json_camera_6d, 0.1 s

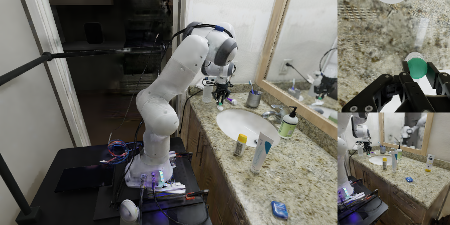R 357 -68 1245, 2 86 51, 96 -15 23, 31. Camera 625, 0 -86 -52
{"arm": {"position": [0.357, -0.068, 1.245], "rotation": [-0.272, -0.490, 0.828, 0.962, -0.153, 0.225], "gripper": 0.031}}

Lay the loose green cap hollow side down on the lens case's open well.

{"arm": {"position": [0.359, -0.062, 1.252], "rotation": [-0.269, -0.497, 0.825, 0.963, -0.141, 0.230], "gripper": 0.000}}
